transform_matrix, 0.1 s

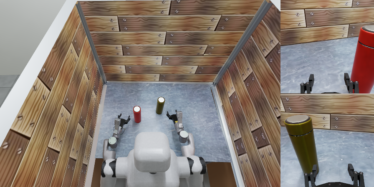R 463 -224 141, 95 15 -26, 15 -99 -1, 70. L 447 193 125, 94 -30 -16, -30 -95 2, 70. Camera -104 47 1302, 56 0 -83, -3 -100 -2
right matrix: 0.262 0.149 0.954 0.463 0.031 -0.989 0.146 -0.224 0.965 -0.008 -0.263 0.141; gripper: 0.070
left matrix: 0.158 -0.301 0.941 0.447 -0.030 -0.954 -0.300 0.193 0.987 0.019 -0.160 0.125; gripper: 0.070

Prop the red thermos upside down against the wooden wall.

left matrix: 0.072 -0.470 0.880 0.415 -0.020 -0.883 -0.470 0.158 0.997 0.016 -0.073 0.102
